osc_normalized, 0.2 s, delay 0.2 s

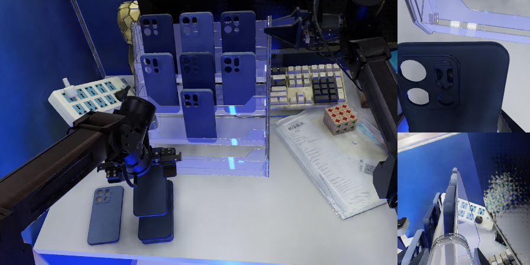R 578 -32 301, 6 100 5, 95 -5 -30, 41. L 333 232 116, 34 1 -94, 10 -99 3, 71. Camera -121 2 766, 65 15 -74, 9 -99 -12

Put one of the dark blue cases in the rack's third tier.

[0.000, 0.000, 0.000, 0.000, 0.000, 0.000, 0.42, 0.087, -0.016, 0.129, 0.014, -0.214, -0.021, -0.33]
